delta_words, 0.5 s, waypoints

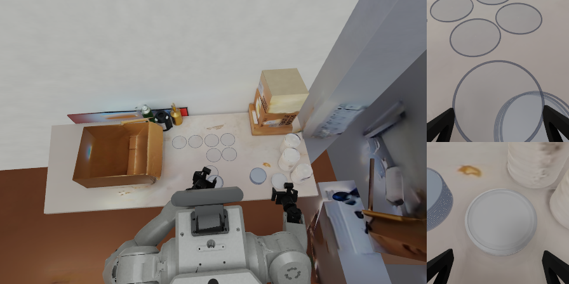R 373 1259 349, -1 60 80, 100 3 -1, 89. L -40 1250 427, 36 60 71, 89 1 -46, 86. Camera 1302, -1 89 46, 100 1 0

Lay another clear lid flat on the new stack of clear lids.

R right 1 near 1 tipaway 0 open 1 L right 28 down 19 near 48 cw 4 close 3
